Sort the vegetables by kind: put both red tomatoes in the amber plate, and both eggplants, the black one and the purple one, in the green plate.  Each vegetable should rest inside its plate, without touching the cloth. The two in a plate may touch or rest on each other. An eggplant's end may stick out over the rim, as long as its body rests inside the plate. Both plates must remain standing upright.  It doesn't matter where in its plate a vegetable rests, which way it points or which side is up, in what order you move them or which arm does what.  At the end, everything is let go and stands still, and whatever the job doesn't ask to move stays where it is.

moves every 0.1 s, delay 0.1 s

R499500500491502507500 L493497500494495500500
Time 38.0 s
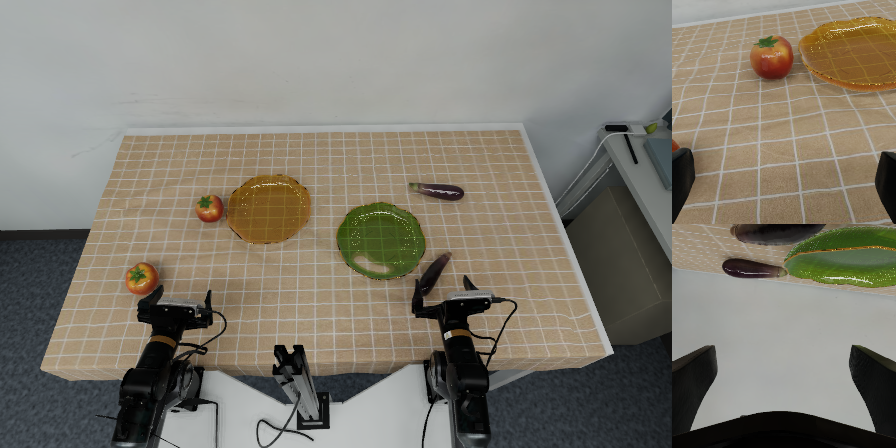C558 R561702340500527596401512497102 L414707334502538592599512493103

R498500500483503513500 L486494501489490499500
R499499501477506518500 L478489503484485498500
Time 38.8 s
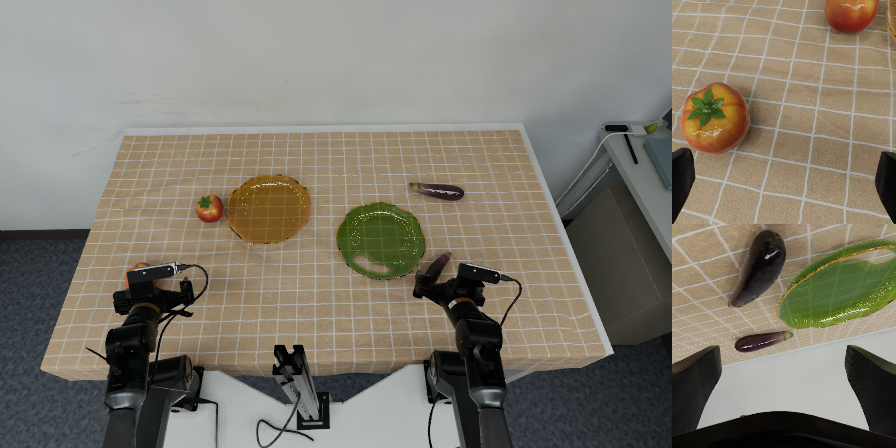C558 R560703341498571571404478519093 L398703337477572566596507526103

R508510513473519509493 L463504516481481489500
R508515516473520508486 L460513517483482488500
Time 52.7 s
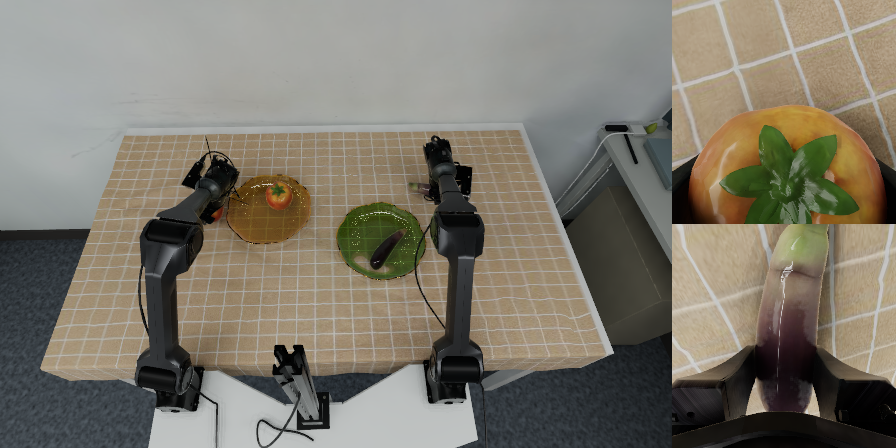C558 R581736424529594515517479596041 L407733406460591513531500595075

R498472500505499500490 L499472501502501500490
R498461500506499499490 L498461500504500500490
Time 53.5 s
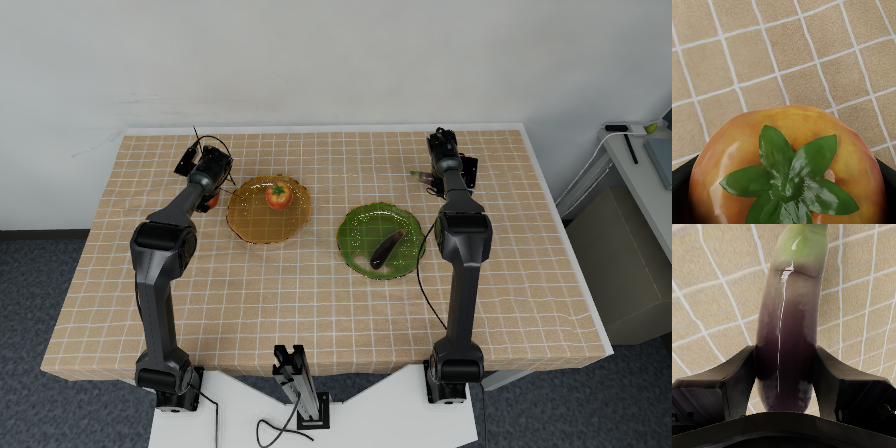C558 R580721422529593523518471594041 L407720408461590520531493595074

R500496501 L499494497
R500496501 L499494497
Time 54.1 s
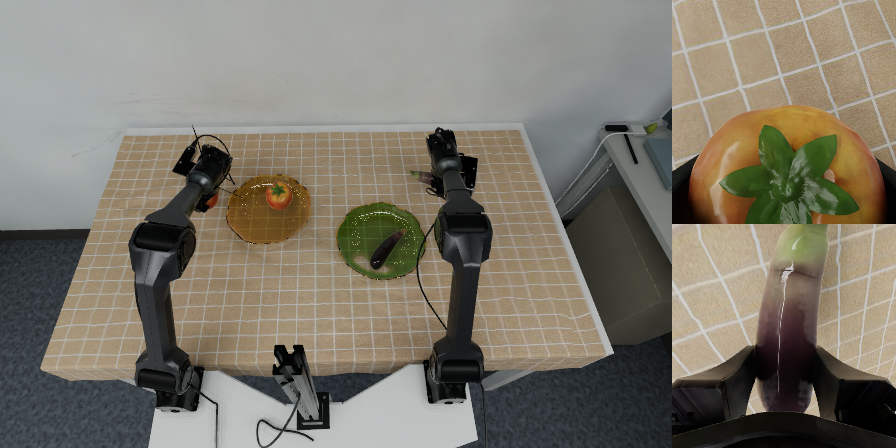C558 R580721423530592524517470594041 L407718407461590520531493595074

hold
hold
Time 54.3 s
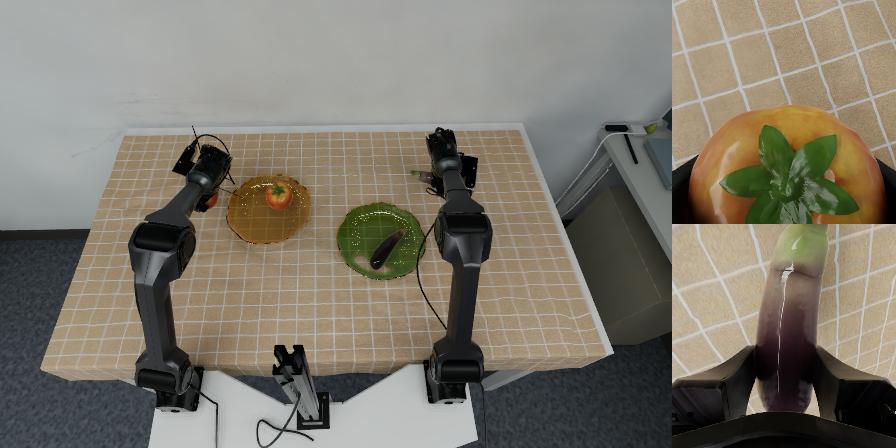C558 R580720423530592524517470594041 L407718407461590520531493595074

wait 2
R491500495499495499490 L507500498500504500490
R482500489498491499490 L515499495499508501490
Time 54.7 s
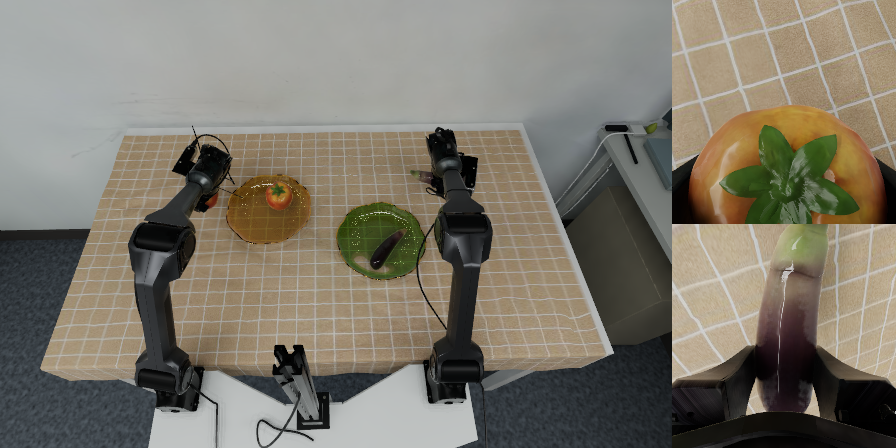C558 R580720422530592524517470594041 L407718407461590520531493595074

R465501479496482498490 L529499492498514501490
R451501472495475498490 L541499490498519501490
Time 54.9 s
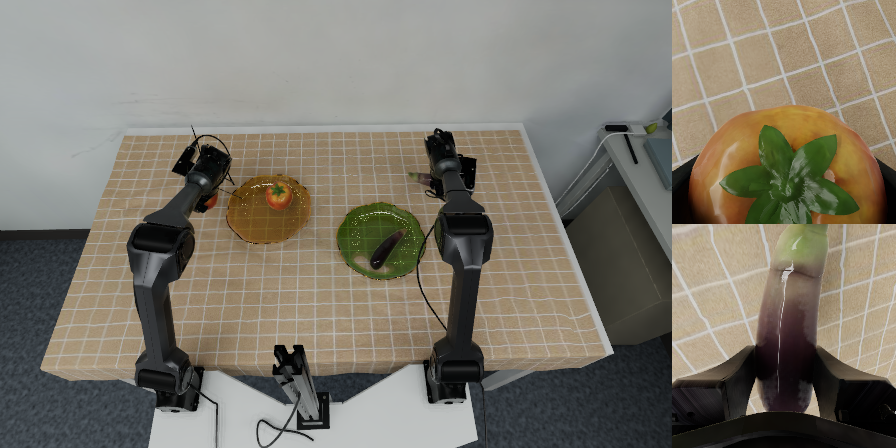C558 R574720418528593525506472596041 L410717405461590520538495593074

R438501465493469497490 L554500488498526501490
R431501460493466497490 L561501487499529501490
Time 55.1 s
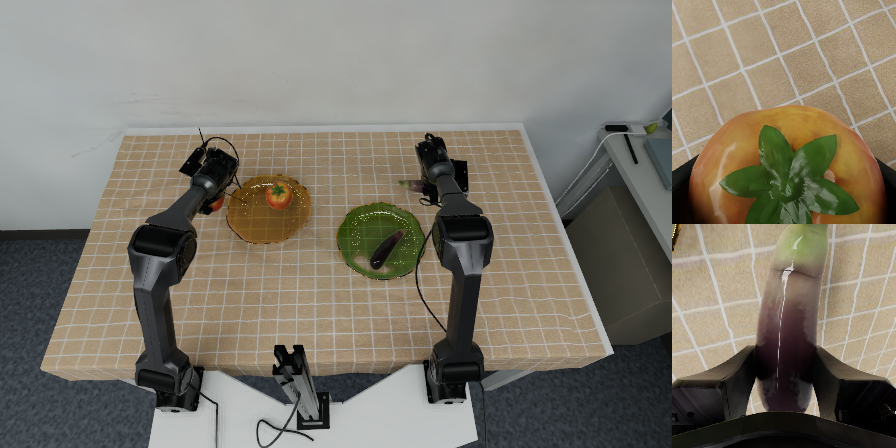C558 R564720412525593526489476596041 L418716403464590524550497587074

R428501458492464497490 L565502485499531501490
R428501457492464497490 L566503485498531500490
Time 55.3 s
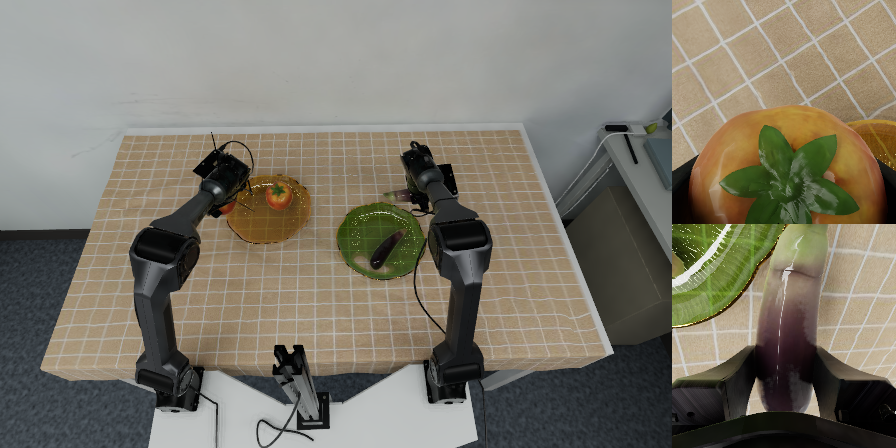C558 R552719405522594528469480593041 L428716400468590529563498577074

R428505457491464498490 L561513486498531500490
R429509456491464498490 L557523487498531500490
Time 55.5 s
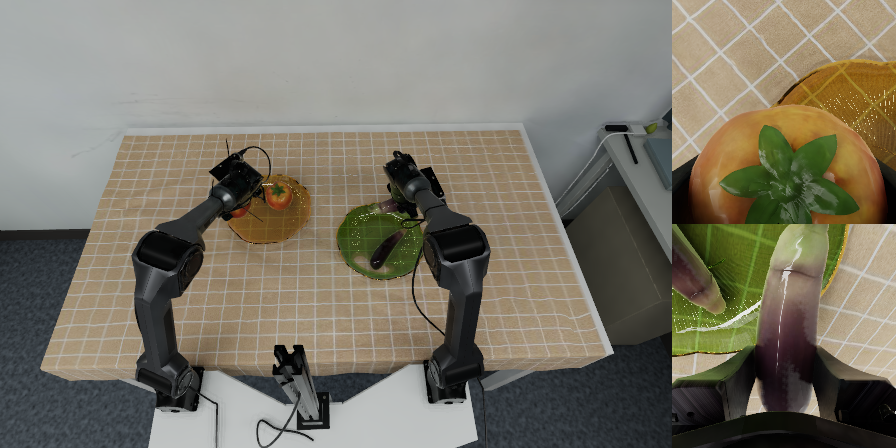C558 R543719400519594528455483588041 L436717399471591531573499569074

R446528466492472499490 L539536491499522500490
R464545477494479499490 L524543495500512500490
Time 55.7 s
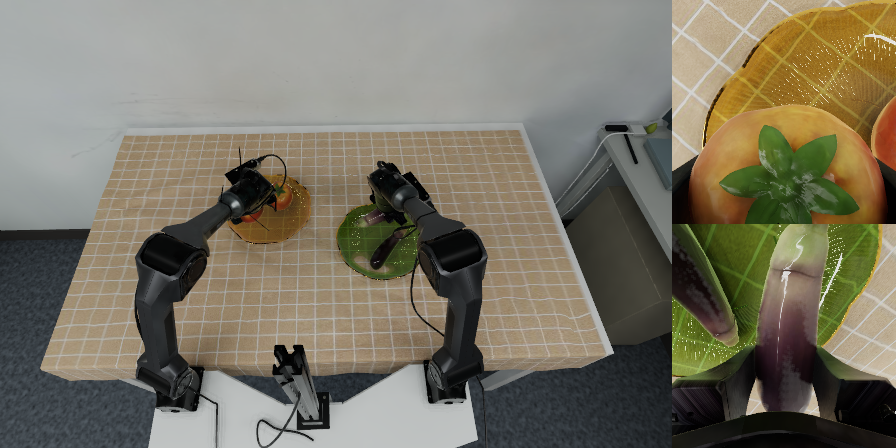C558 R532721393515595527439488578041 L443721397476591534582500557074

R484547488496489500490 L512540499500505499490
R494545494497495500490 L506536500
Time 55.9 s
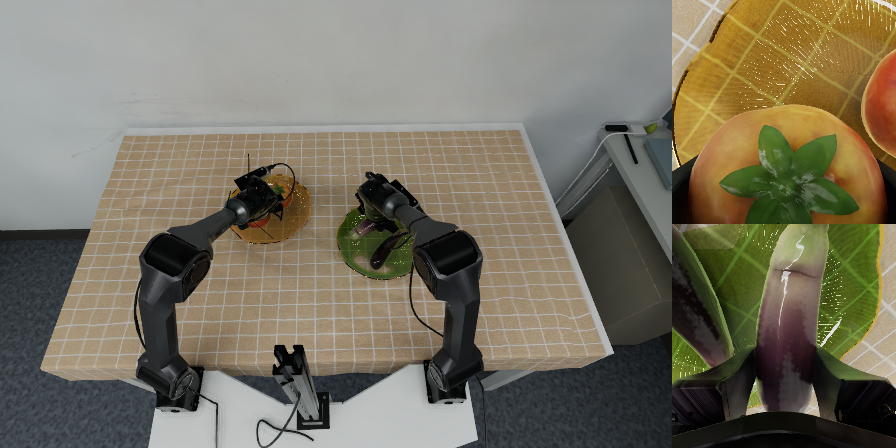C558 R529728391512596526433488573041 L445727396477591535584500555074

R499530497 L505525500
R501519499 L504517500
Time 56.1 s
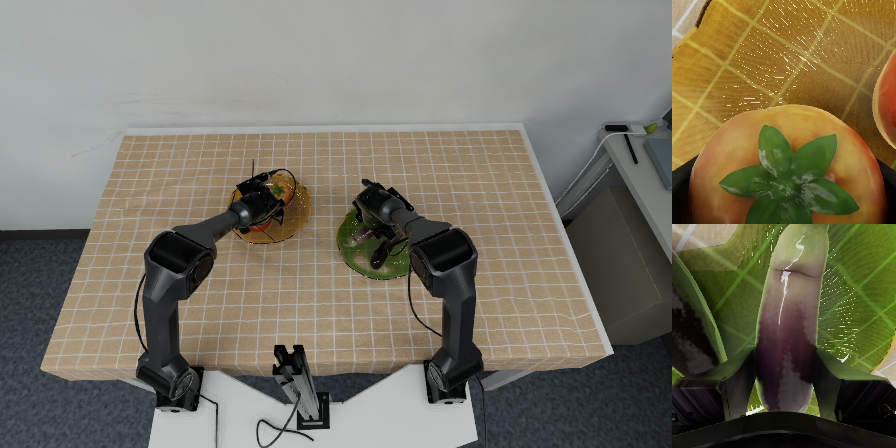C558 R528733390512596526431489572041 L445731396478591535584500554074

R501509499499500499515 L504509500500501500529
R501504498498500499515 L504505500500501500529
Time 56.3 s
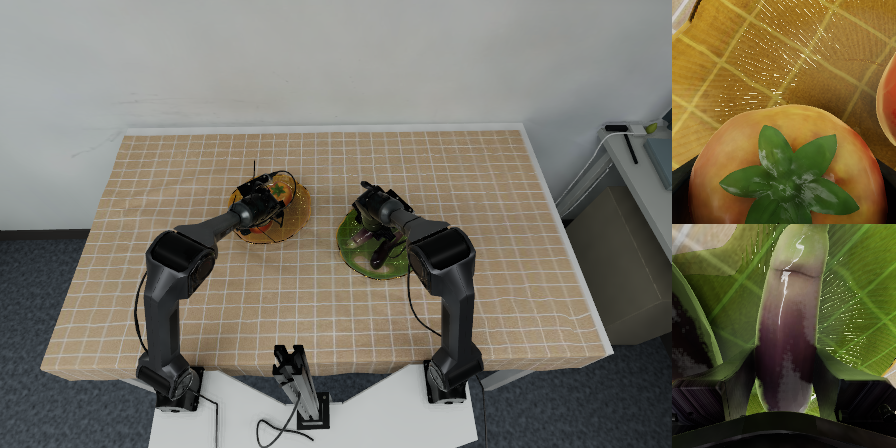C558 R528734391512596527431488572048 L445731396478591535584500554088

R502505497498501499513 L504505500500501500524
R502505497 L504505500500501500505
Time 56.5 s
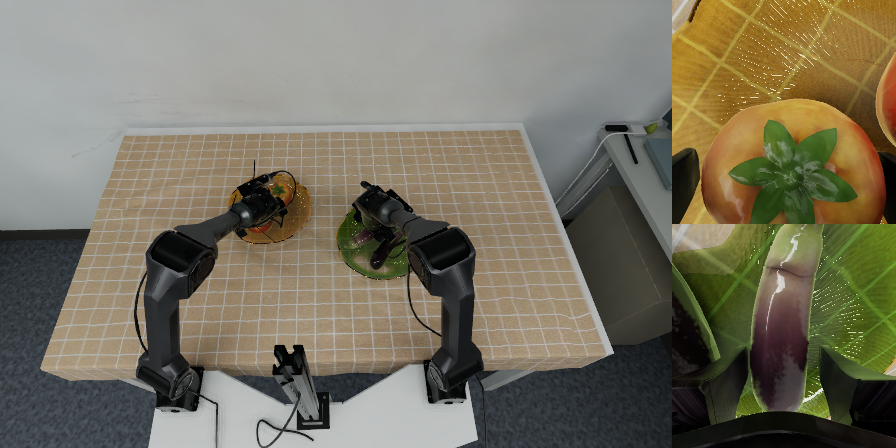C558 R528734391512596527431488572055 L445731396478591535584500554101

R501505497 L504505500
R501505497 L504505500
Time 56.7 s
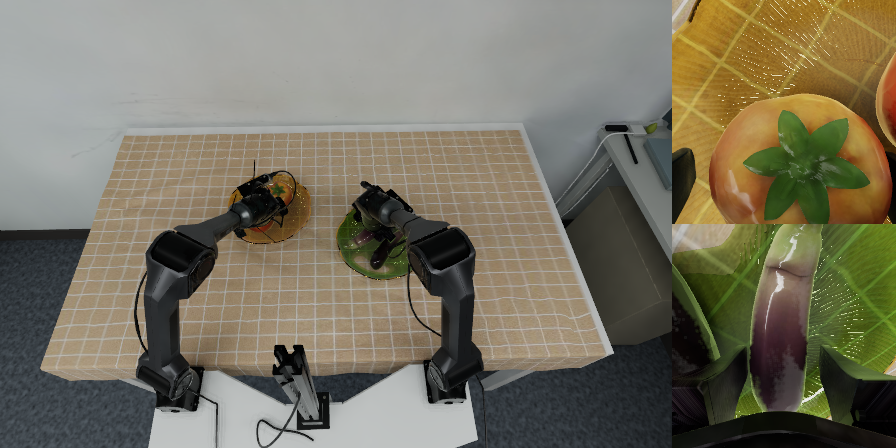C558 R528734391512596527431488572055 L445731396478591535584500554101

R501505497 L504505500
R501504498 L503505500
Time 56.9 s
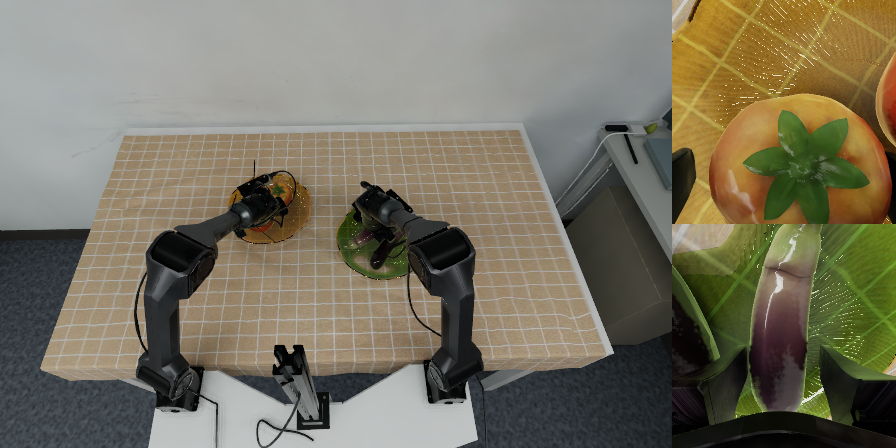C558 R528734391512596527431488572055 L445731396478591535584500554101

R501504498 L503504500
R501503498 L502503500
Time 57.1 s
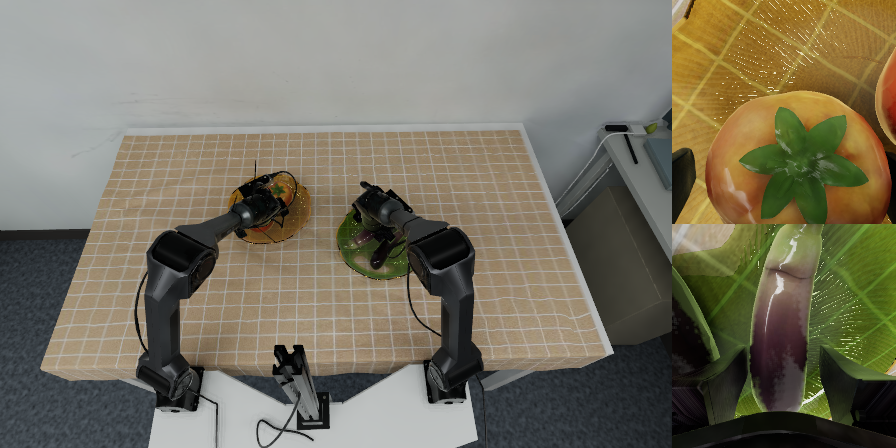C558 R528734390512596526431489572055 L445732396478591535584500554101

R501502499
hold
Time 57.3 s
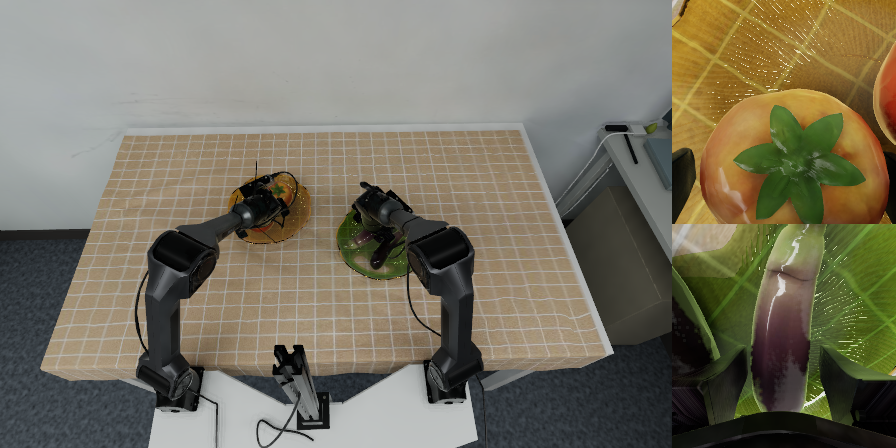C558 R528734390512596526431489572055 L446732396478591535584499554102

hold
hold
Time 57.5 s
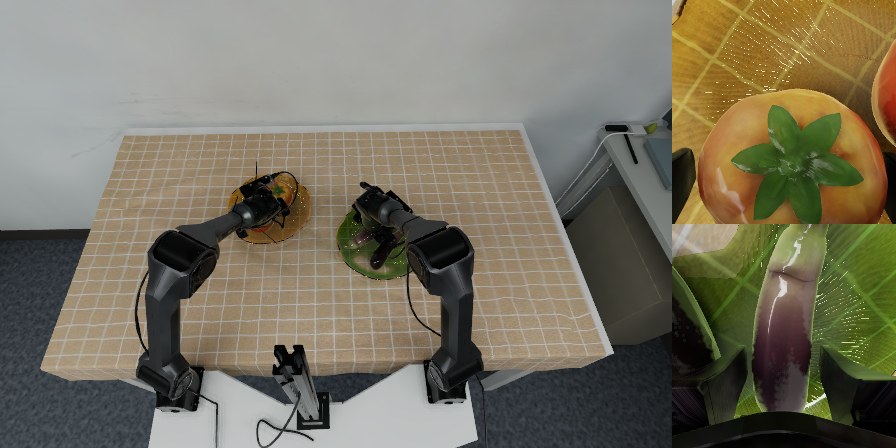C558 R529735390513596525432490572055 L446732396478591535584499553102

hold
R499491498 L501493496
R498482495 L503486493
R496465491 L505473487
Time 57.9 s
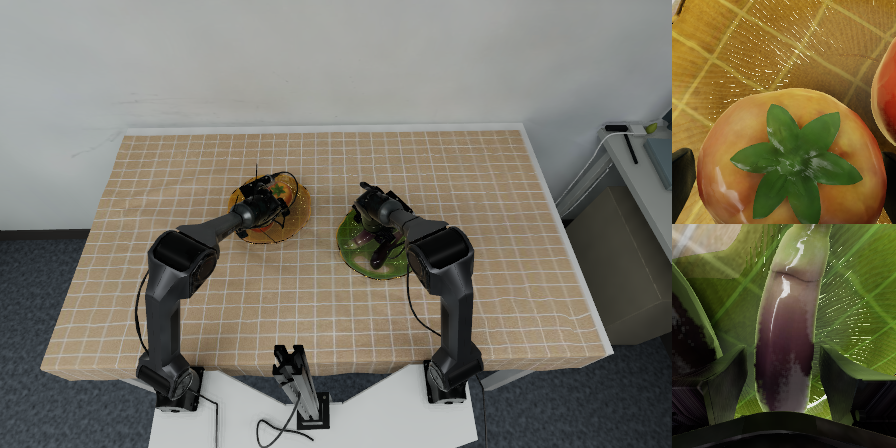C558 R529733389514596524432492573055 L447731396479591536585499553102

R494450488 L505461483
R510445484501499502517 L492453476
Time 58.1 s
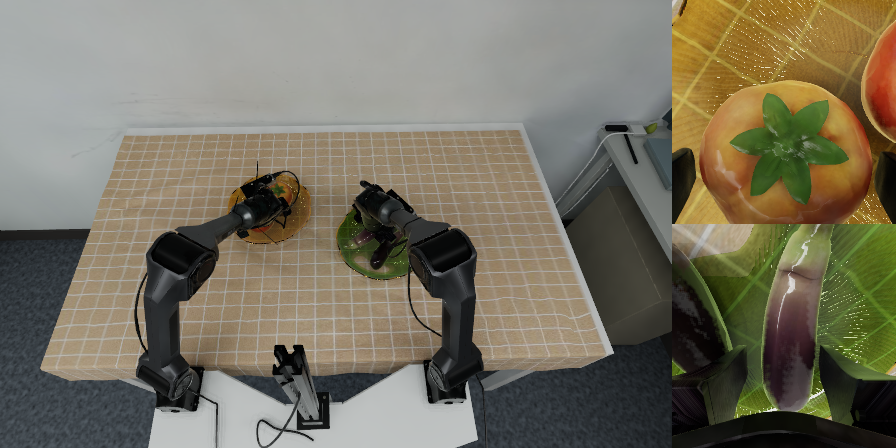C558 R528728387514596524432491573055 L448727394479591536585499553102

R528447480501499502517 L478451472
R549463480501499501524 L459464473
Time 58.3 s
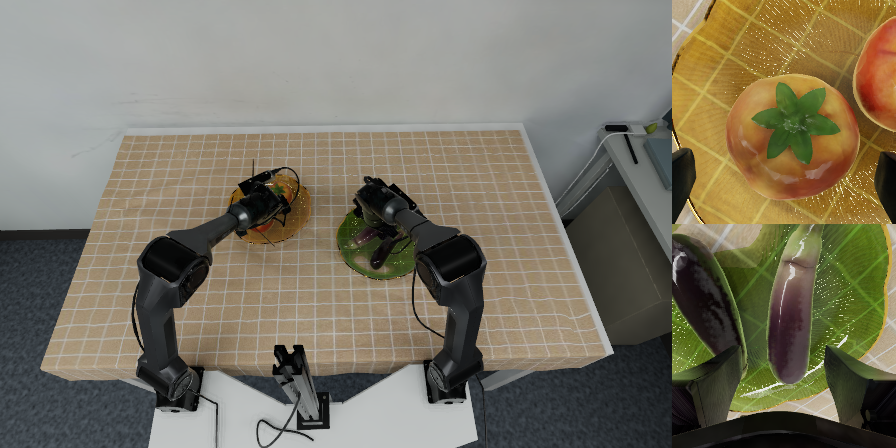C558 R531718385512596526432490572071 L447719391479590537585498552102

R563479479500500500516 L447477476
R561491482499499500518 L444489482
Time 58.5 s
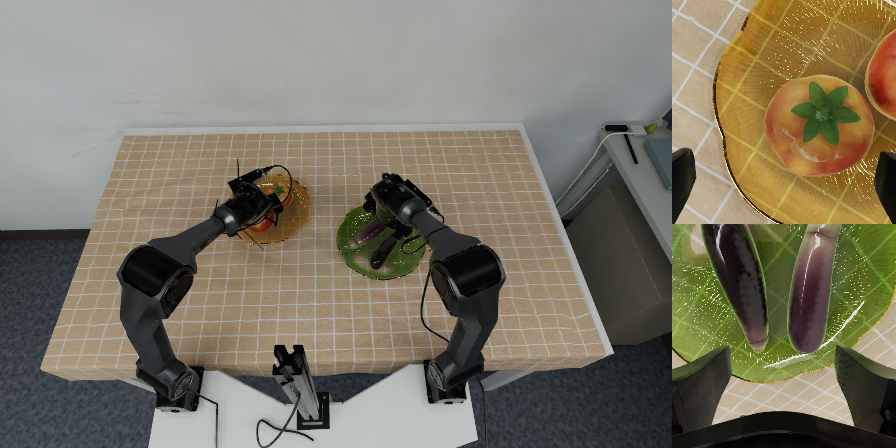C558 R541714382513596525432490573086 L439714386478591536585499553102

R554494486500499501511 L451492486
R537494492502498502510 L466493492
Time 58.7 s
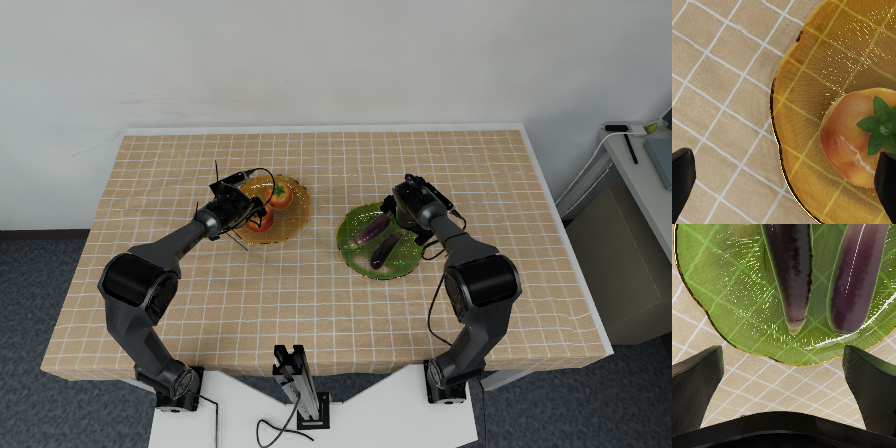C558 R553713378514596523433492574098 L428714383477591534585501553102

R527494495503498502505 L476493494
R513495499503498501500 L487494497
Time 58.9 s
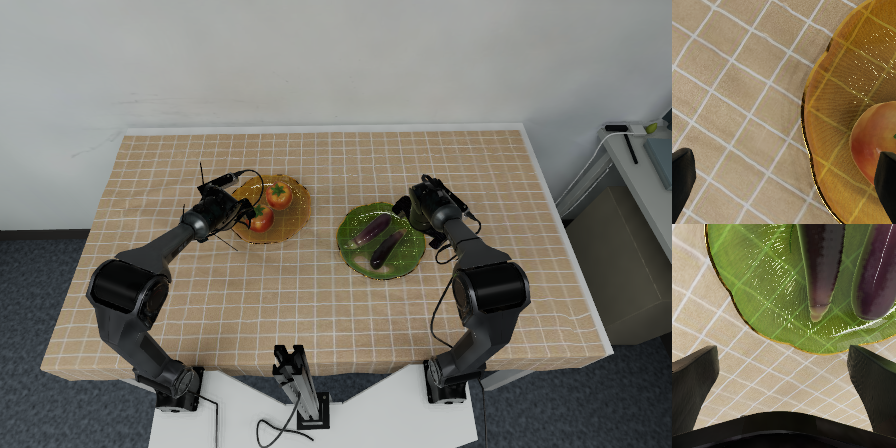C558 R558713377513596523432492573101 L425713382478591534585501553102

R505496501 L494495499
R500496502 L498495500
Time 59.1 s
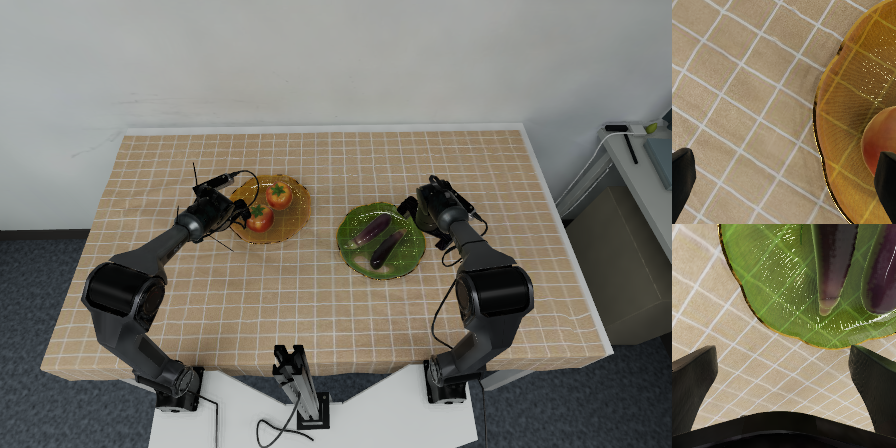C558 R558713377513596523432492573101 L424713382478591535585501553102

R500497502 L499495500
R500497502 L498495500
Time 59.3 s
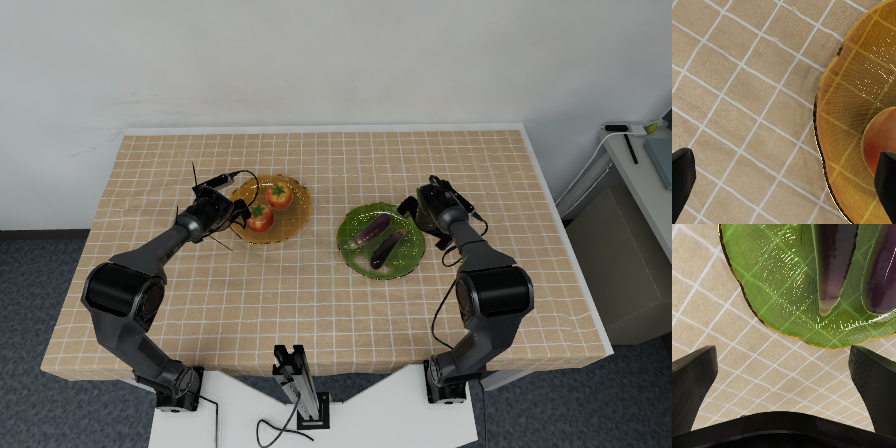C558 R558713377513596524432491573101 L424713382478591535585501553102

R499497502 L498495500
R499498501 L499496500
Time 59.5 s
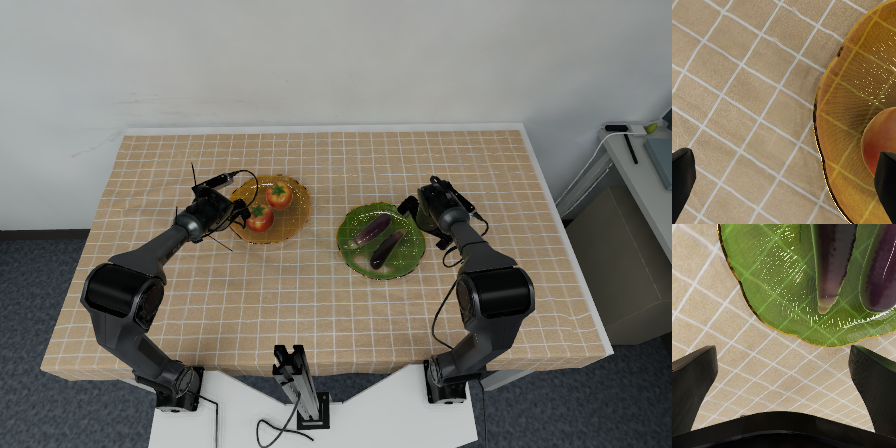C558 R558712377512596525432490572101 L424712382478591535585500553102

L500498500
hold
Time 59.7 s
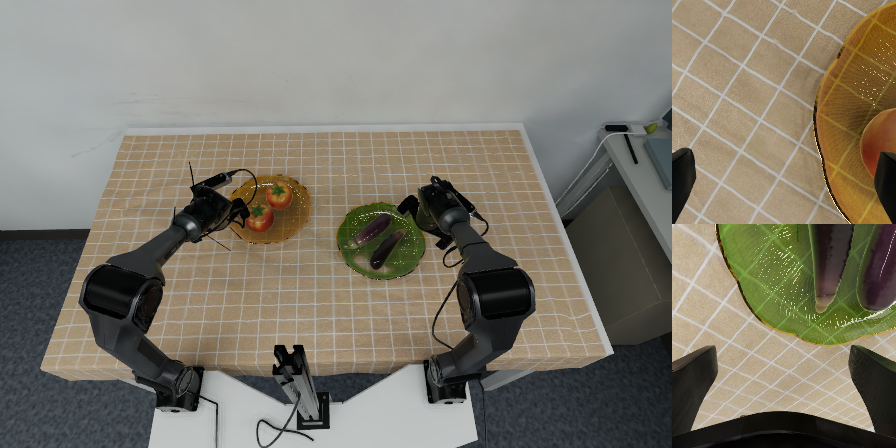C558 R558712378512596525431490572101 L424712382479591535585499553102

hold
hold
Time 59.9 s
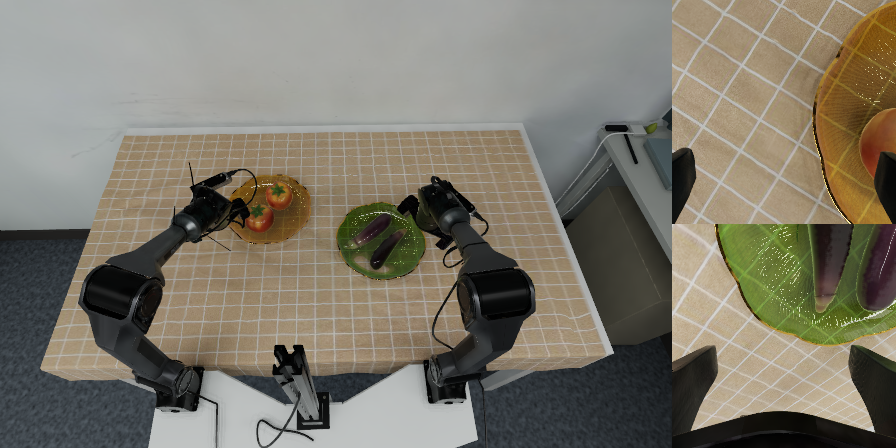C558 R558712378512596525431490572101 L424712382479591535585499553102

hold
hold
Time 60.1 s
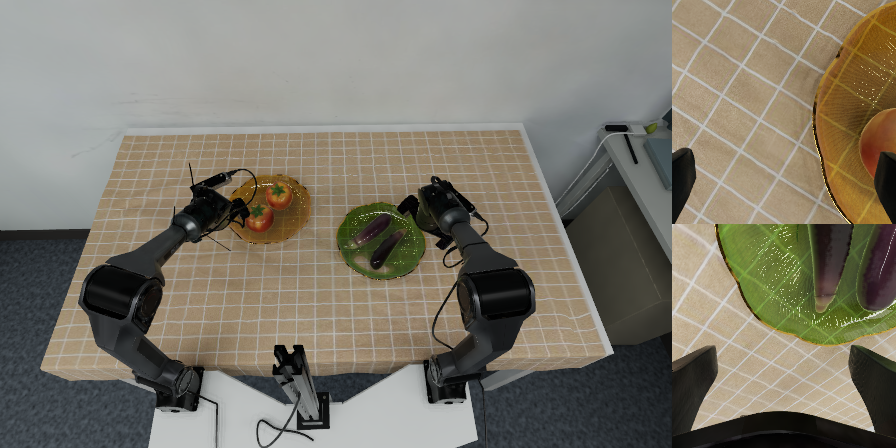C558 R558712378512596525431490572101 L424712382479591535585499553102

hold
hold
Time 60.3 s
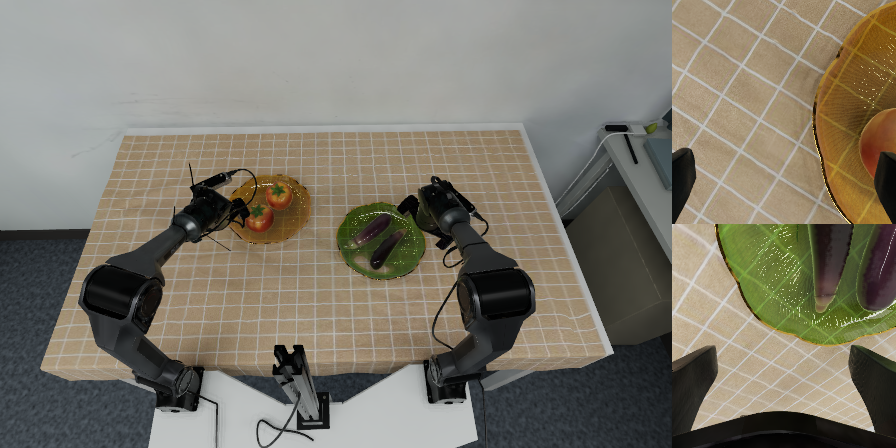C558 R558712378512596525431490572101 L424712382479591535585499553102

hold
hold
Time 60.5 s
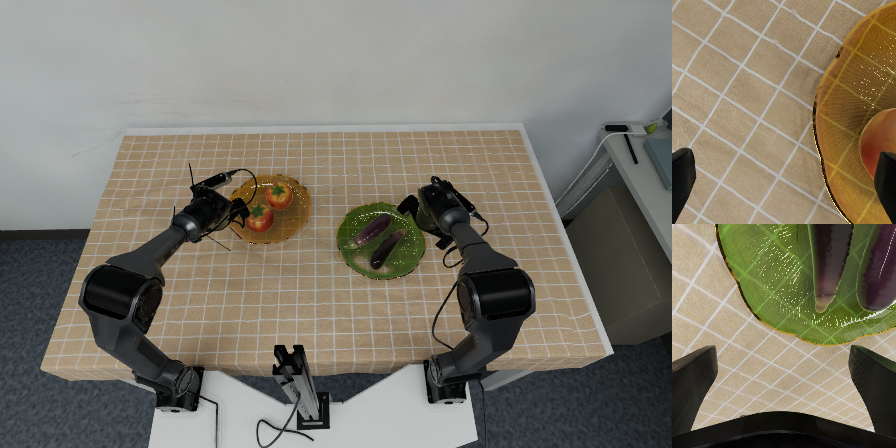C558 R558712378512596525431490572101 L424712382479591535585499553102

hold
hold
